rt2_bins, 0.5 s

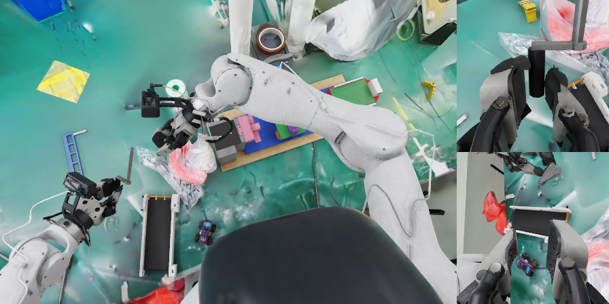R 408 142 288, -33 82 -47, 82 0 -58, 29. L 363 296 179, 59 -61 -52, -66 -74 12, 14. Camera 193 25 1044, 21 -5 -98, -25 -97 0

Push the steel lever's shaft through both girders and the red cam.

0 128 128 128 128 128 128 197 129 110 135 128 118 110 255
